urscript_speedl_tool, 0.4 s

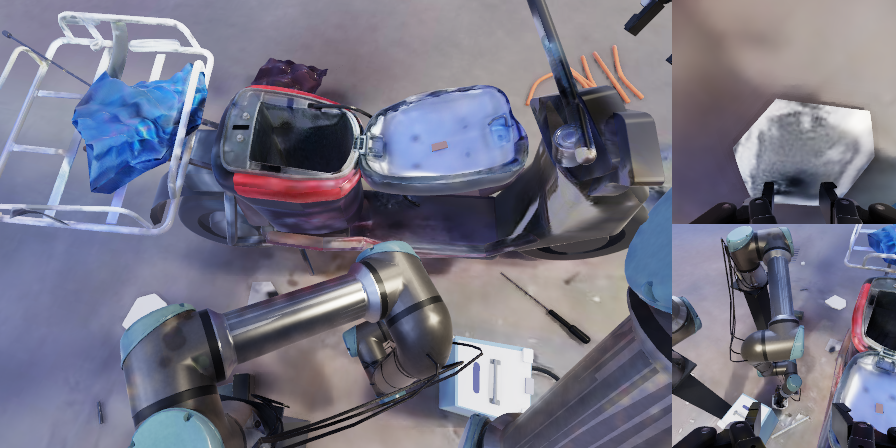R 339 361 392, -52 81 -27, -34 10 94, 62. L 117 1381 135, 20 90 -40, 89 1 45, 40. Camera 1397, -8 90 43, 100 9 0

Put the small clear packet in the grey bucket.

speedl(in_tool([0.000, 0.000, 0.000, 0.00, 0.00, 0.00]), a=5) # right
rq_move(75) # right
speedl(in_tool([0.041, -0.012, -0.019, 0.10, 0.06, 0.24]), a=5) # left
rq_move(137) # left
